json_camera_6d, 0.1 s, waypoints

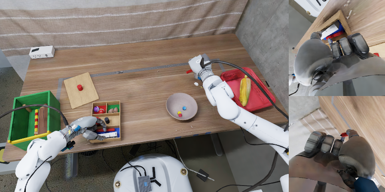R 263 -140 907, 34 1 94, 15 99 -6, 10, tips -44 -152 230, -44 -169 230, -20 -142 134, 1 -143 131, 21 -149 124. L -192 182 837, 39 62 67, -8 -71 70, 29, tips -65 146 219, -64 183 219, -32 149 122, -11 150 120, 9 156 113. Camera 850, 0 -54 -84
{"right": {"position": [0.263, -0.140, 0.907], "rotation": [0.928, -0.163, -0.336, 0.151, 0.987, -0.061], "gripper": 0.010, "thumb": [-0.044, -0.152, 0.230], "index": [-0.044, -0.169, 0.230], "middle": [-0.020, -0.142, 0.134], "ring": [0.001, -0.143, 0.131], "little": [0.021, -0.149, 0.124]}, "left": {"position": [-0.192, 0.182, 0.837], "rotation": [-0.916, 0.328, 0.232, -0.076, -0.708, 0.702], "gripper": 0.029, "thumb": [-0.065, 0.146, 0.219], "index": [-0.064, 0.183, 0.219], "middle": [-0.032, 0.149, 0.122], "ring": [-0.011, 0.150, 0.120], "little": [0.009, 0.156, 0.113]}}

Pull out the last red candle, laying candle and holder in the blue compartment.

{"right": {"position": [0.262, -0.140, 0.908], "rotation": [0.928, -0.162, -0.337, 0.149, 0.987, -0.064], "gripper": 0.000, "thumb": [-0.044, -0.152, 0.230], "index": [-0.043, -0.169, 0.230], "middle": [-0.020, -0.142, 0.134], "ring": [0.001, -0.143, 0.131], "little": [0.021, -0.149, 0.124]}, "left": {"position": [-0.192, 0.160, 0.804], "rotation": [-0.915, 0.330, 0.233, -0.075, -0.705, 0.705], "gripper": 0.035, "thumb": [-0.065, 0.147, 0.219], "index": [-0.064, 0.182, 0.219], "middle": [-0.032, 0.149, 0.122], "ring": [-0.011, 0.150, 0.120], "little": [0.009, 0.157, 0.113]}}
